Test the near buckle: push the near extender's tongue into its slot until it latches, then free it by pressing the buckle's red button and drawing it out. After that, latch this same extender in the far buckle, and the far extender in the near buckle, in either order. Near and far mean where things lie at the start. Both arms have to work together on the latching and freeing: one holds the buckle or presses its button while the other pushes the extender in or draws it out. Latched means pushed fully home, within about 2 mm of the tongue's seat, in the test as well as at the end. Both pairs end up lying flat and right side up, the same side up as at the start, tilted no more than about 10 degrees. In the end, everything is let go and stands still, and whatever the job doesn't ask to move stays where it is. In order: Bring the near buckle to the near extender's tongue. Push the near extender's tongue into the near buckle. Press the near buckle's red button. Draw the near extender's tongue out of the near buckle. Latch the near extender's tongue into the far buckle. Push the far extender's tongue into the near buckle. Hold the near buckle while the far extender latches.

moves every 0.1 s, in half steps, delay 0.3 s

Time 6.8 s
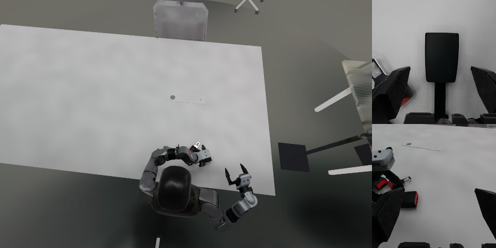C567 R567722282476525594597504524083e544726216 L532753300554583514526499404073e466716293

L507544504
Re502492490 L503548505
Re502490490 L501546504
L499534504
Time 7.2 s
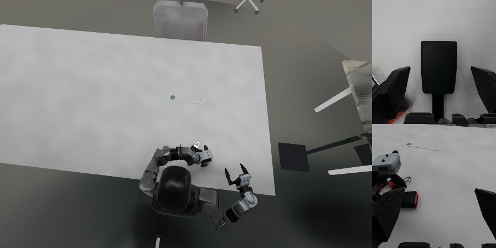C567 R567722282476525594597504524083e544726216 L534756300554583514526499404073e469716293

L498522501
L498514500500502502460
L499510498500502502460
L496508499500500502460
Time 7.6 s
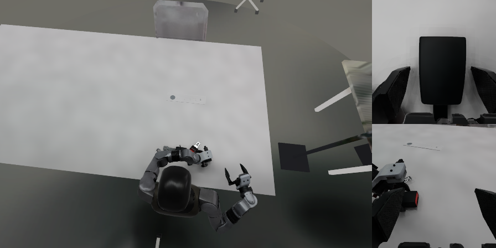C567 R566722282476525594597504524083e544725215 L535762301554583515527500404073e469717292

L496506499500500502460
L496506499500500502460
L496506499500500502460
L496492499
